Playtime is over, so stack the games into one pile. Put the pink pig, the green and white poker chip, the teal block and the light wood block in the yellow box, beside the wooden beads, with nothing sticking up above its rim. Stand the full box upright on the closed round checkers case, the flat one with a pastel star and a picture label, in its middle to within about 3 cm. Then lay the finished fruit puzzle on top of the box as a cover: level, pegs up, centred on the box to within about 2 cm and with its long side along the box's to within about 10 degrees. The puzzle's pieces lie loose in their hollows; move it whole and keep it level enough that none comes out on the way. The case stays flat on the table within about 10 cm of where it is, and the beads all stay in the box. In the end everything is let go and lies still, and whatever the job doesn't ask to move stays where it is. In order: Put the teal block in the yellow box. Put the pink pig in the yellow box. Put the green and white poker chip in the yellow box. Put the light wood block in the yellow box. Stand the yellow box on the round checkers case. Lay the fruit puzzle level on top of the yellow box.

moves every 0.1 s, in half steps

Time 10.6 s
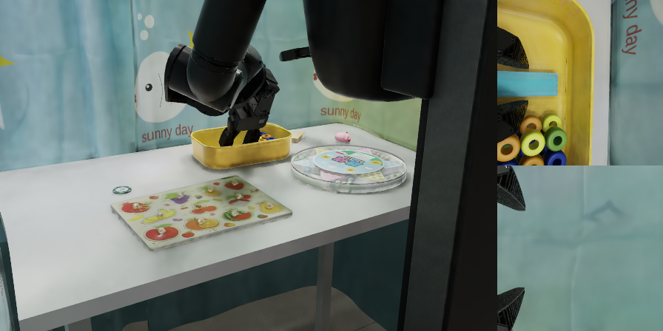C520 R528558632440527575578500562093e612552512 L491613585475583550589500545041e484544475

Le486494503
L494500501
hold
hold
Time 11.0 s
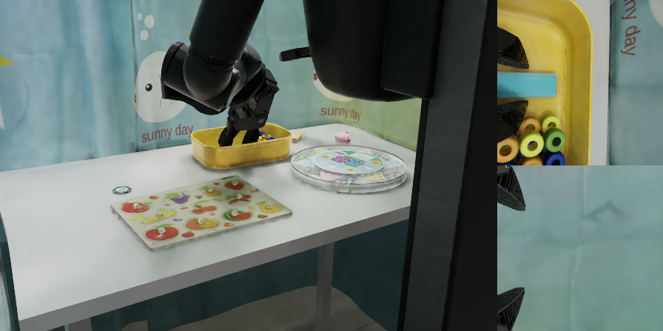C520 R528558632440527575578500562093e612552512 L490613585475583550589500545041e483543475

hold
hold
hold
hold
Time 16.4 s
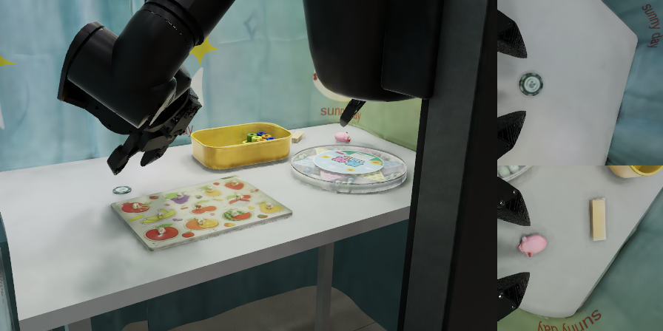C520 R568601614474584547553472580060e623550516 L434601522449573545567500574067e464531411

R492550516
R493552519
R493548515
R495542511e501498513
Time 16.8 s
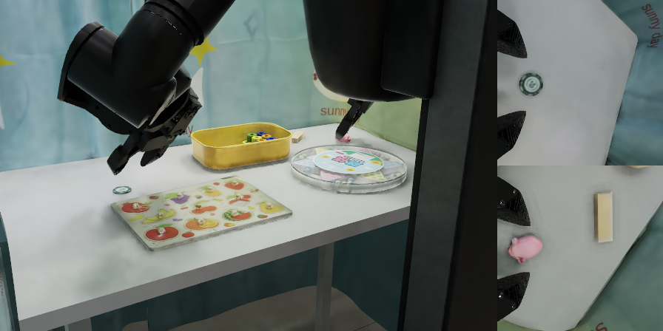C520 R566611617473585546553473580060e619551516 L434601522449573545567500574067e464531411

R497522508500500500460e509496513
R502504504501498498460
R499498502501500498464
R500498500501500498482
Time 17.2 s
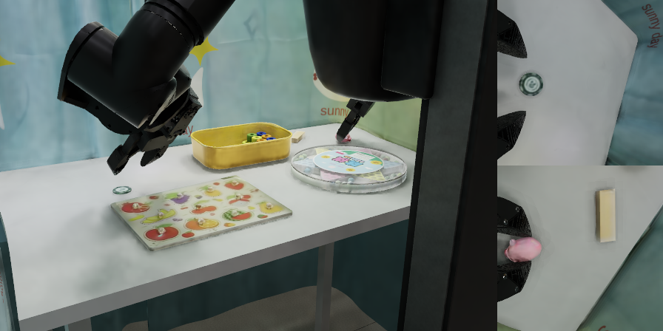C520 R566613618474585547553473580030e620550517 L434601522449573545567500574067e464531411

R500500500500500500486
R500500500500500500486
R500500500500500500487
R500480500
R500460500
R497446505
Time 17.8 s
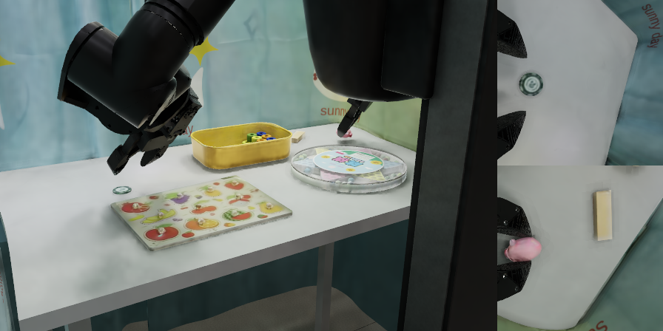C520 R566608617474585546554473580029e621550518 L434601522449573545567500574067e464531411

R495446504
R496468502
R496488502e511496509
Re507496507
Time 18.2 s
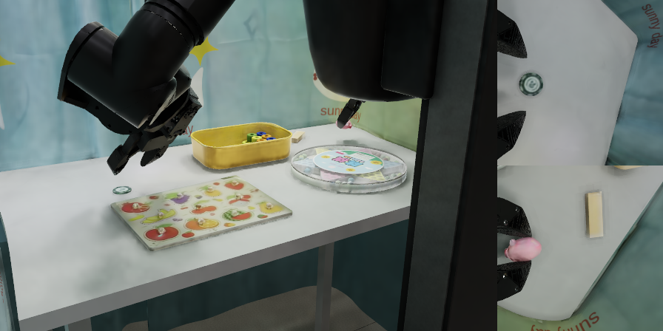C520 R566603618474585546554473580029e623549521 L434601522449573545567500574067e464531411

hold
hold
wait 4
R483484494500498500490
R465468487500496500490
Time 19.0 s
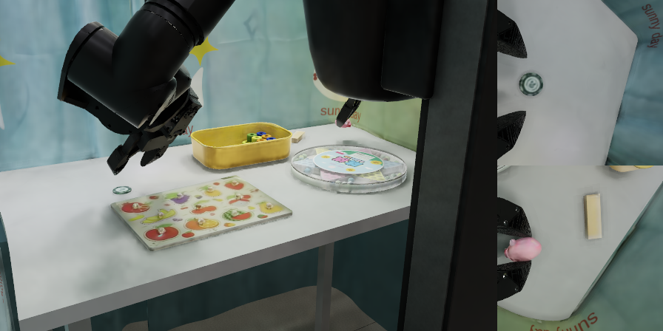C520 R564601617474585546553473580029e622549522 L434601522449573545567500574067e464531411

R448460485502494501490
R443464482504494500490
R436472478506496502490
R432478476505496503490
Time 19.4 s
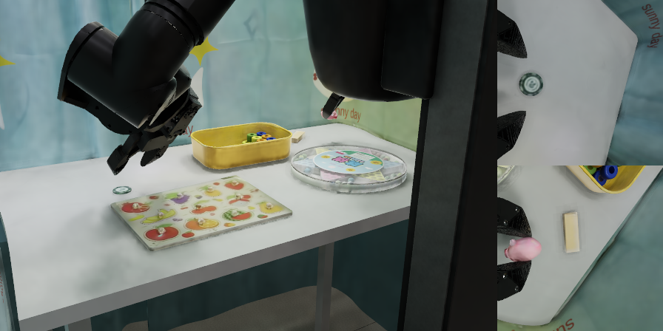C520 R553594613472583548551471581029e618549524 L434601522449573545567500574067e464531411

R431488475507498504490
R433492478510500504490e450514470
R428502471507498504490
R430506472507498504490
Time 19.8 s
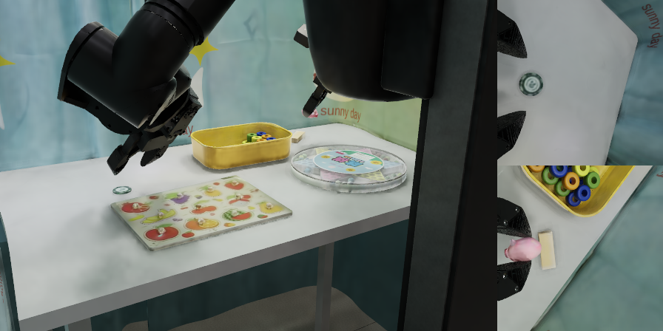C520 R539592609469579553551467579029e609551519 L434601522449573545567500574067e464531411

R435508472507500504490
R435508472507500504490
R434508470505496503490
R434506470504496500490e471500493
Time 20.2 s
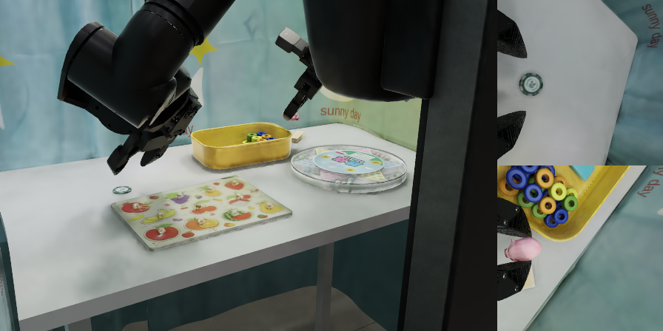C520 R526593604467576557551464578029e600552514 L434601522449573545567500574067e464531411

R435504472503494499490e473498504
R429500474502492501490
R432500476500492500490
R432502473498490499490
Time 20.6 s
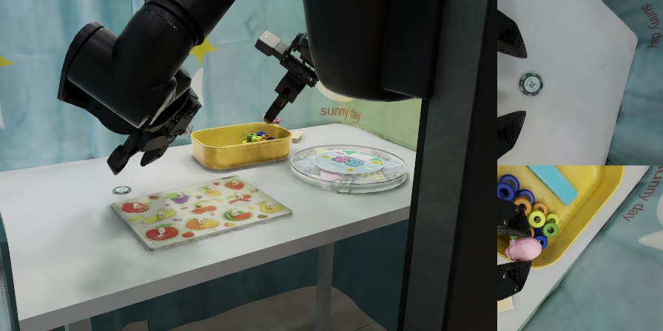C520 R512594598464575555547463580029e594551515 L434601522449573545567500574067e464531411

R433498474498488499490e474490529
R432498473497486498490e473488535
R436496478496486495490
R435496475493484496490
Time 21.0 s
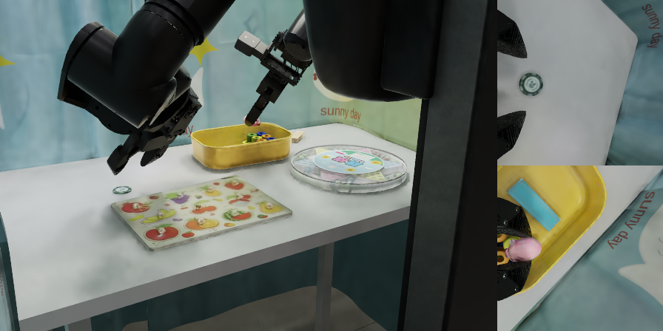C520 R499594592461578549538465586029e588549521 L434601522449573545567500574067e464531411

R431494475493482496490
R434494477493482493490
R434494477493482493490
R435494480494484494490
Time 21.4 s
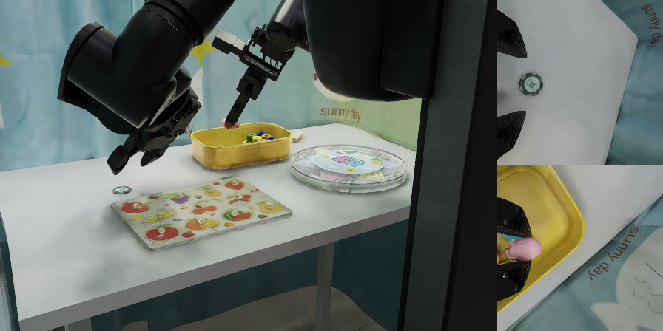C520 R485594586458583538525470592029e581543531 L434601522449573545567500574067e464531411

R444514483496486495490
R451532488495486497490
R474548493497492498490
R493546503
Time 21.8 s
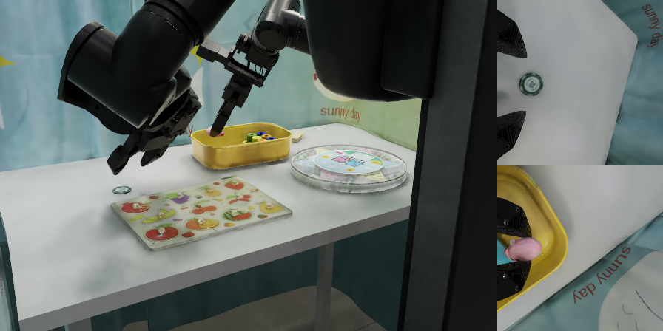C520 R477600584457584533518472594029e577539537 L434601522449573545567500574067e464531411

R501544498
R502530494
R500524496e501494510
R499522497e501494513
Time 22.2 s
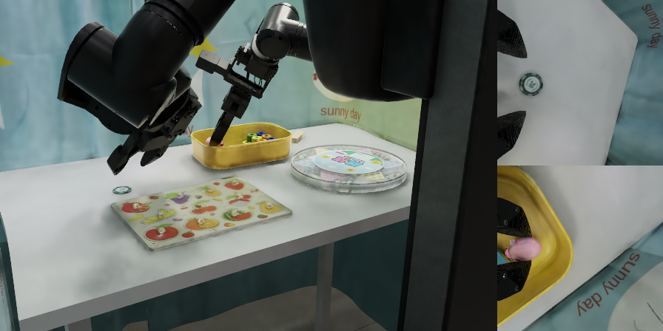C520 R477606583457584532518473595029e577539537 L434601522449573545567500574067e464531411

R504520505
R501516503
R500518500
R501518498
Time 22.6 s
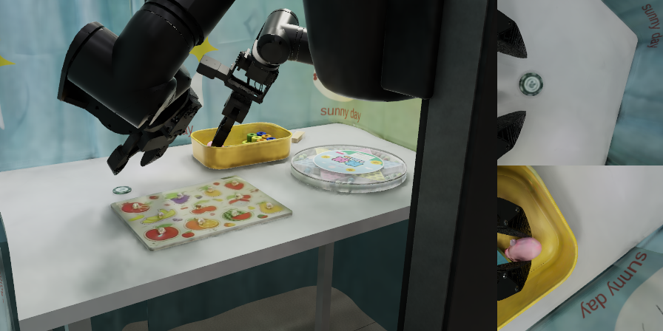C520 R477609584457584533518472594029e578538538 L434601522449573545567500574067e464531411

R500518496e500492514
R499512497e500490519
R503504507501500498515
R500502504501500498515
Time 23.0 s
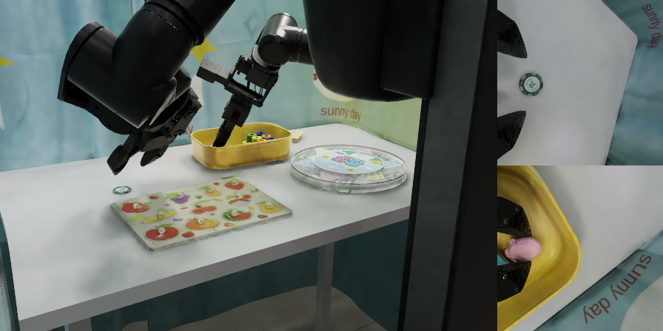C520 R477611584458584533518472594034e578538540 L434601522449573545567500574067e464531411

R500502500500500500512
R498500499500500500506
hold
hold
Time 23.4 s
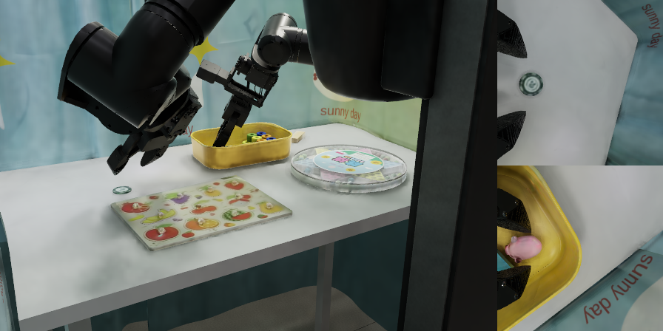C520 R477611584458584533518472594043e578537540 L434601522449573545567500574067e464532411

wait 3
R498474499 L492520509500500500492
R500448500 L482542517500500500492
R495426504 L478554519500500500487
R502424508501504503500 L477556521500500500491
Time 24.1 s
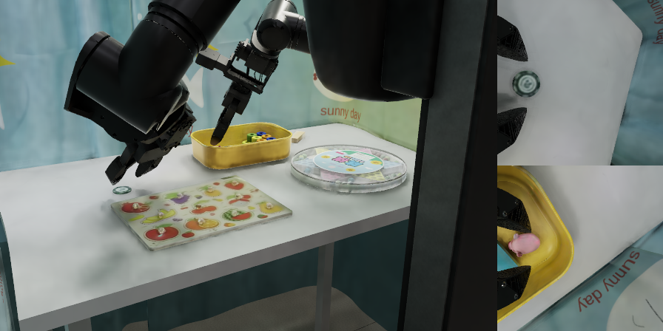C520 R478602583459585533518472594043e578537541 L431609526449573546567500574057e465534415

R514438516500516507500 L483542515498500499494
R525452523500526512500e514514490 L489528510
R536482521499534513500e520526472 L494512506
R543498530500538512500 L499504502
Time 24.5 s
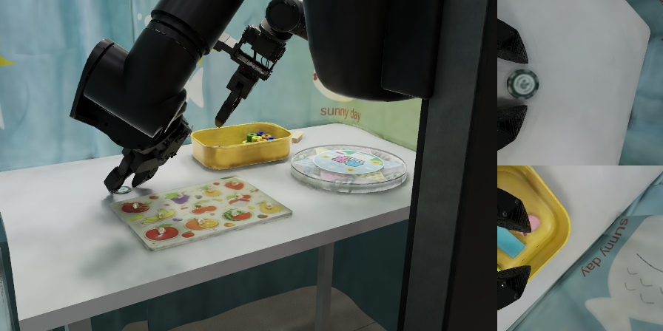C520 R483593589460581543538473588043e580539538 L429614527450574545567500574053e466537418

R544510521497538512506 L499500502502500501474
R542510520497538512506 L499500502502500501474
R543512523497538512506 L501502498500500500480
R545510526499538513500 L502502497498500499489
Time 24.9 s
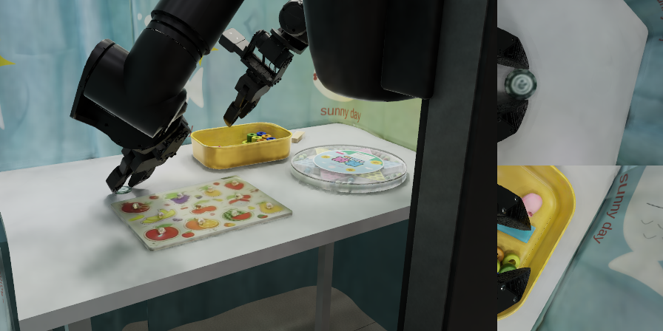C520 R492594594466578553563478574049e583544530 L429614528449573546567500574040e466537418

R546508525499538513500 L501502498498500499489
R549510524498538511500 L501502498500500500489
R548510526498538511500 L501482498
R549510524498538511500 L501462498
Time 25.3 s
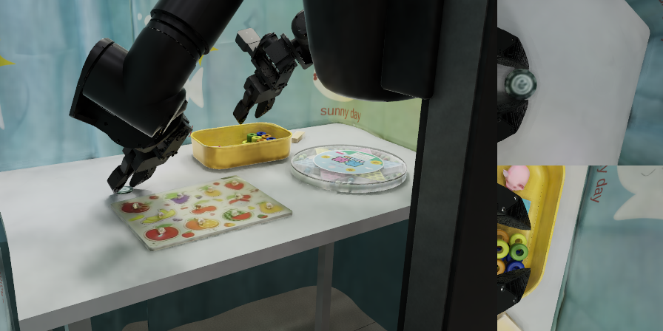C520 R501595600475575561583484553049e587547525 L430613527450574545567500574040e466536417

R551514523497538508500 L496446502
R550512525497538508500 L493444503e495492492
R552512526499538509500 L493464503e500498496
R553512525497538508500 L495484504
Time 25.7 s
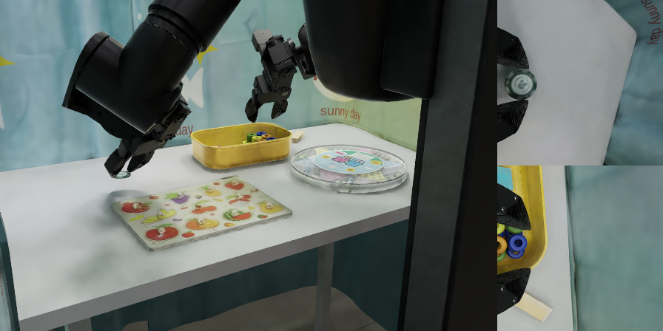C520 R511596606489574566596490527049e589549522 L429605527450573546567500574040e465535416

R553512522497538505505e511502502 L499496502
R552508526498538506505
R554508527498538506500 L499496502
R551510523498538506500 L499496502
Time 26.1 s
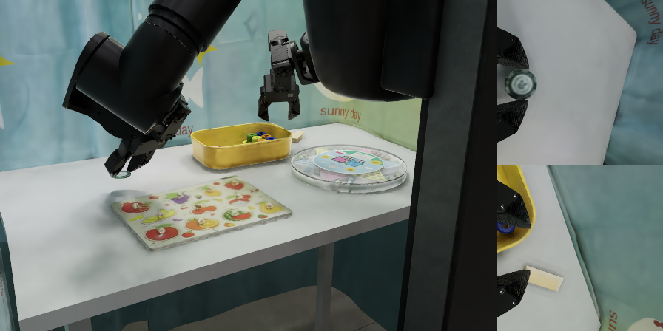C520 R522598611504575566600496499053e590549522 L429605527449573546567500574040e465535416

R531508515498522503500
R523504512498516503500
R528502516500522504500e511496524
R528504516499520502500e513494527
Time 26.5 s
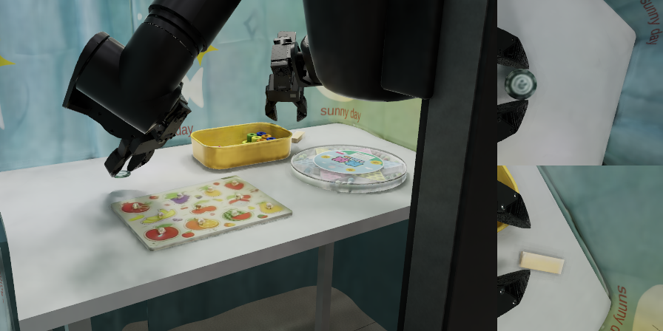C520 R528599614512576564599498483054e591549524 L429604527449573546567500574040e465535416

R522502514500514500500
R512500508502508501500
R511502505499506502500
R513502506499508502500e514494523
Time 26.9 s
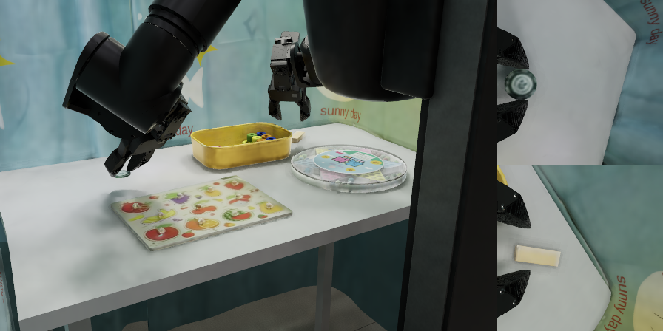C520 R530599615515577562597499477054e591548526 L429604527449573546567500574040e465535416

R513502506499510502500e516494527
R511500509
R507500507500504500500
R510500506500508500500
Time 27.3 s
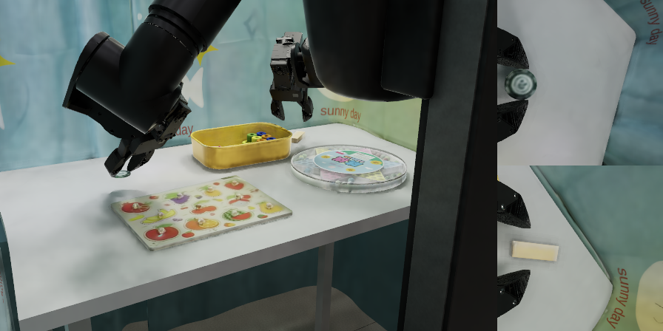C520 R533600616518577561596500472054e593547529 L429604527449573546567500574040e465535416

R510500506500508500500
R507500504e513494520
R505500503e516494520
R502498504
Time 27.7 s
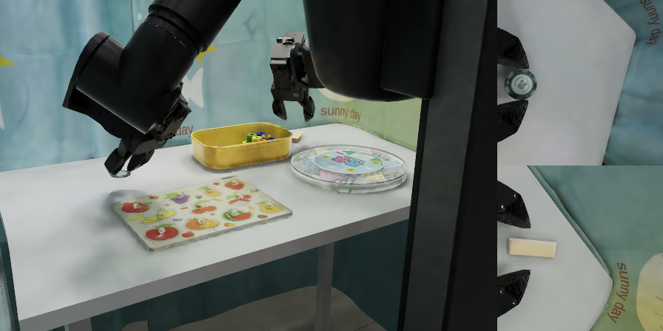C520 R534600617520577561595500469054e594546531 L429604527449573546567500574040e465535416

hold
hold
hold
hold
R504518509
